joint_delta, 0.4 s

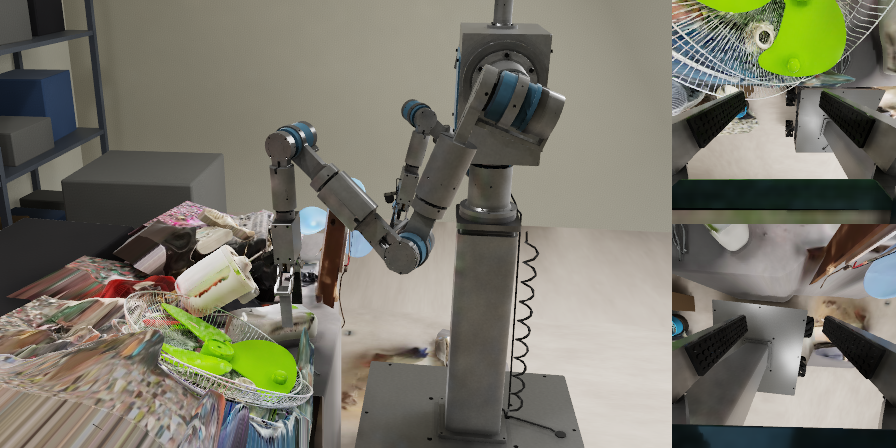R joints 99 -92 -117 -120 -3 117 20, 240 -153 210, 22 3 -97, 10 -100 -1, 92. L joints -110 -90 104 -110 -8 132 -19, 403 392 258, -5 0 -100, 0 -100 0, 92. Camera 131 1705 948, 13 -93 -34, -99 -14 0

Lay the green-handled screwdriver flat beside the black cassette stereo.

R509500503520504489493500 L503502498497500500502500
